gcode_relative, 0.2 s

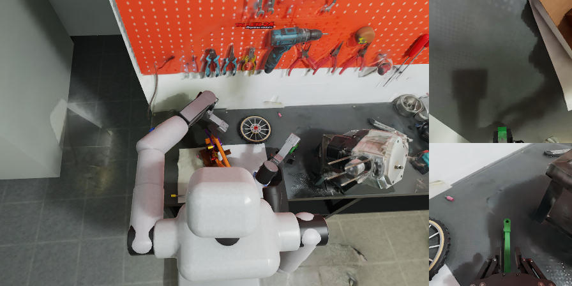R 395 -332 72, 57 -58 -57, -72 -70 -1, 22. L 591 130 40, 18 36 -91, -90 44 0, 13. Camera -117 42 1152, 47 -3 -88, -5 -100 1

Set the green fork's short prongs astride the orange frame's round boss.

T1 G91 G1 X0.0 Y0.0 Z0.0 A0.0 B0.0 C0.0 S21.4
T2 G91 G1 X-0.2 Y0.6 Z-4.4 A0.0 B0.0 C0.0 S0.0
